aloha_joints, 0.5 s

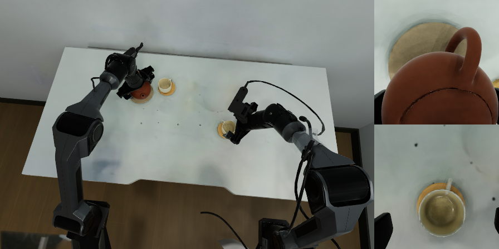R joints 20 105 -62 34 36 -83, 367 -154 81, 20 39 -90, 90 -44 1, 100. L joints 0 132 -108 0 59 -61, 498 219 59, 17 -2 -99, 71 -69 14, 88. Camera 54 -6 872, 35 2 -94, 9 -100 1
[-0.003, 2.311, -1.891, 0.002, 1.030, -1.060, 0.88, 0.354, 1.839, -1.075, 0.597, 0.632, -1.444, 1.00]

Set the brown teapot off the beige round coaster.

[0.002, 2.262, -1.792, -0.002, 0.977, -1.052, 0.79, 0.349, 1.914, -1.017, 0.719, 0.529, -1.593, 1.00]
